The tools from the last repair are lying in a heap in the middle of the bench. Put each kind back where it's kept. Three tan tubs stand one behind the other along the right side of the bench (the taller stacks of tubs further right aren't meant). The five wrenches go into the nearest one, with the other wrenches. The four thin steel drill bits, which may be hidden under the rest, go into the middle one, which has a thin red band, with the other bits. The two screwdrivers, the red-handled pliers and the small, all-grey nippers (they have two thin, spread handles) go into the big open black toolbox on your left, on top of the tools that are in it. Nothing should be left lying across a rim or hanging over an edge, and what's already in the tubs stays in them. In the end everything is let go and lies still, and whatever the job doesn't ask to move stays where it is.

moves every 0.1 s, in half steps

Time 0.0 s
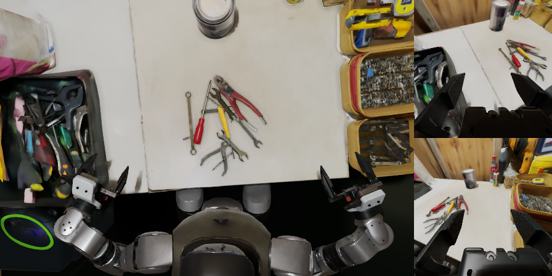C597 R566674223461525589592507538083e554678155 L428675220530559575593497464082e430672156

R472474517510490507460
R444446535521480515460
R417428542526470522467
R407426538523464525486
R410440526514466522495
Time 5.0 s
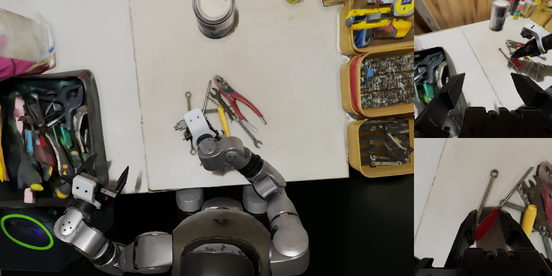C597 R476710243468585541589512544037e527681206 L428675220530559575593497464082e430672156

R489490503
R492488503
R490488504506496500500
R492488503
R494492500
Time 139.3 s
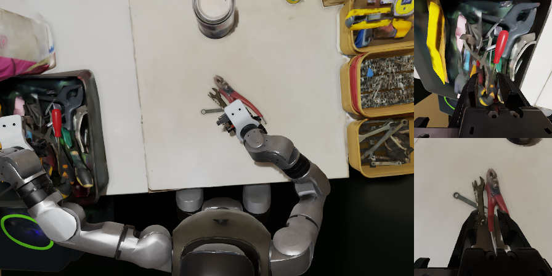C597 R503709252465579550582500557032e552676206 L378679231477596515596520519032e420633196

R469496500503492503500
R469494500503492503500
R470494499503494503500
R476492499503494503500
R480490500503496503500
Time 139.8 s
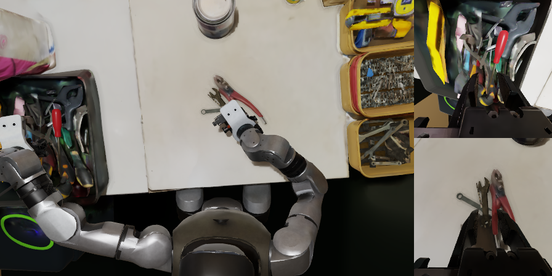C597 R501710252464579550581500559032e551676207 L378679231477596515596520519032e420633196

R483490500503496503500
R483490500503496503500
R483490500503494503500
R486492500
R490494499
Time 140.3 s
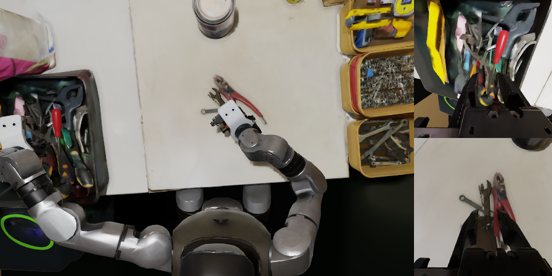C597 R499709252463578550580500560032e550676207 L378679231477596515596520519032e420633196

R496496501
hold
hold
hold
hold
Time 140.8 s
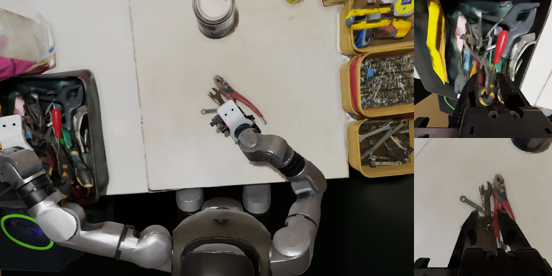C597 R499708253462578550580500560032e550676208 L378679231477596515596520519032e420633196

R499504501500500500488
R496508504500500500488
R496512507500500500492
R497512509
R497512509
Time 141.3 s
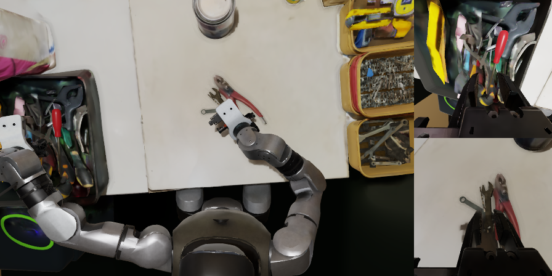C597 R498710253462578550579500561020e549676208 L378679231477596515596520519032e420633196

R497510509
R496510510
R496512510
R496512510
R497510509
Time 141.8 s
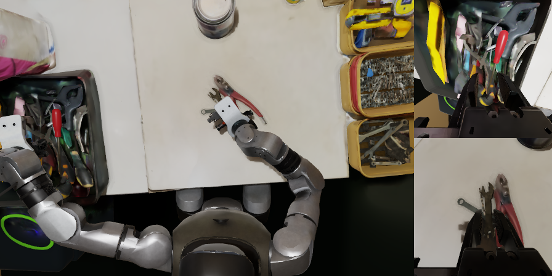C597 R497712255462578550579500561020e548676209 L378679231477596515596520519032e420633196

R497510509
R497510509
R497512509
R497510509
R496510510
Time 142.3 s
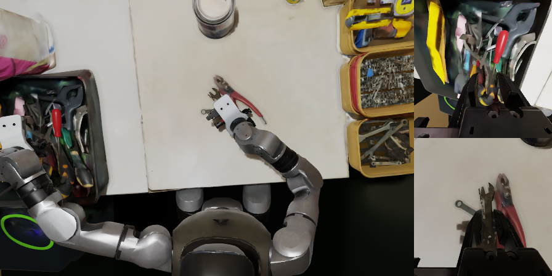C597 R496715256462578549579500561020e547676209 L378679231477596515596520519032e420633196

R494510509
R496510510
R497510509
R497510509
R496510507
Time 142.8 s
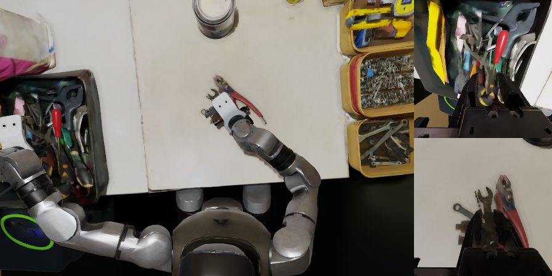C597 R494716258462578550580500561020e546676210 L378679231477596515596520519032e420633196

R499512507
R499514507
R503514503
R504512499
R504506499
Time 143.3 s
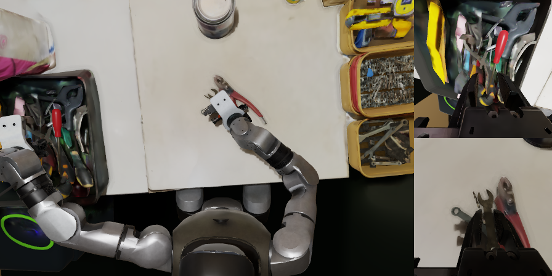C597 R493717259461577550580500561020e545676210 L378679231477596515596520519032e420633196

R504506499
R504506499
R504506499
R504506499
R506506497
R503506497
R503504497497500500480
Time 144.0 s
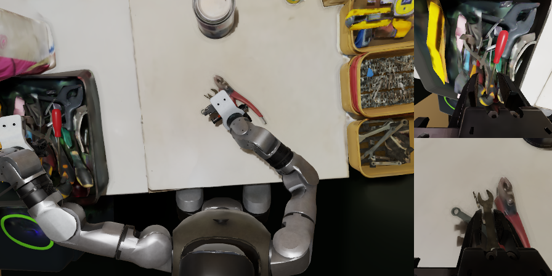C597 R493717259461577550580501561017e545676210 L378679231477596515596520519032e420633196

R503504497497500500480
R506504497499500499486
R506504497499500499486
R503504497499500499487
R503486497
R504470499
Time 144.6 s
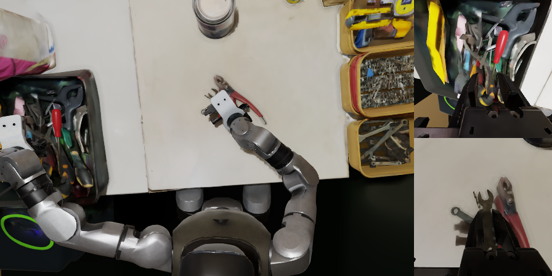C597 R494717259462578550580500561014e545675211 L378679231477596515596520519032e420633196

R500438500
R494410506
R486388509506498508490
R486388506504498510490
R483422503503498508490
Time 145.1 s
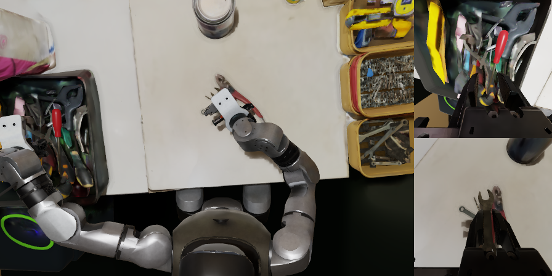C597 R496704259465580549580498560014e544672214 L378679231477596515596520519032e420633196

R484454502503498508490
R486478503503500508490
R486480506504500507490
R486480506504500507490
R486482506504498507490
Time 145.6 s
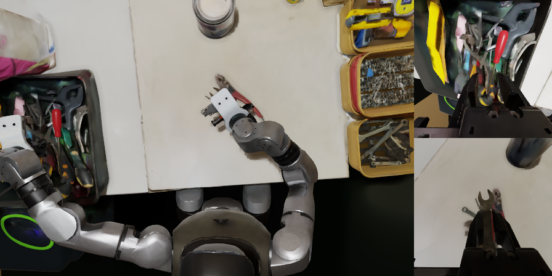C597 R495700259464579549580499561014e543672215 L378679231477596515596520519032e420633196

R487484504503498506490
R493490504
R499496504
R499498501
hold
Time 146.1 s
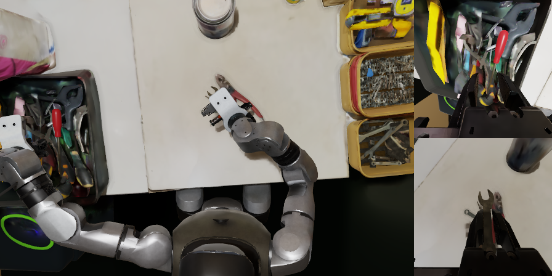C597 R494698259462578550579500561014e544671215 L378679231477596515596520519032e420633196

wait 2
R528500511500510500490
R557498522501520499490
R580498530500526497490
R555500518499518499490e535488495
R555498515499518499490e538484493
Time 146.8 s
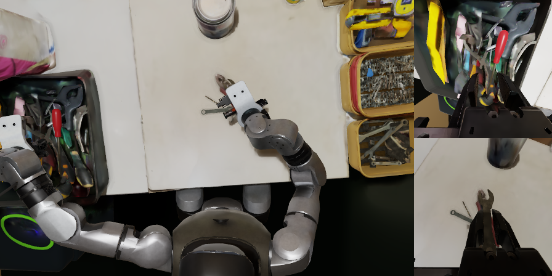C597 R505697264470578555587498550014e549670214 L378679231477596515596520519032e420633196

R564500515500520497490
R578496520501524496490
R557500514500518497490
R558496512501518499490
R569494512501522499490
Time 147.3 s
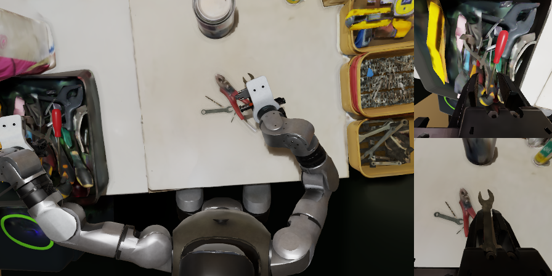C597 R518696267480578559593496537014e555668212 L378679231477596515596520519032e420633196

R588492513501526496490
R561492509503518497490
R564492506501518496490
R574492505501522496490
R591488508503526494490
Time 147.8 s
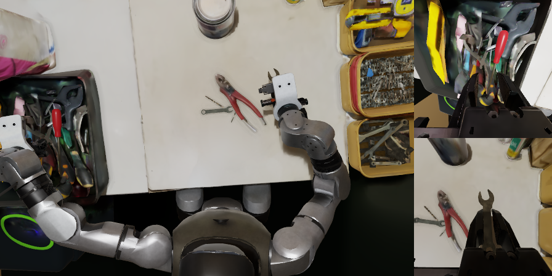C597 R533694269491577563597492523014e560666209 L378679231477596515596520519032e420633196

R565492505501520496490
R565488502501520496490
R575488498501522496490
R593484496503526494490
R565488496501520496490
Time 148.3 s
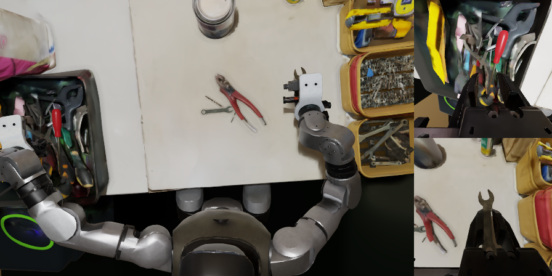C597 R548692270504576564599489508014e565663206 L378679231477596515596520519032e420633196

R565486496503520494490
R572484492503522494490
R592480489503526491490
R566484492503520494490
R568486488501520496490
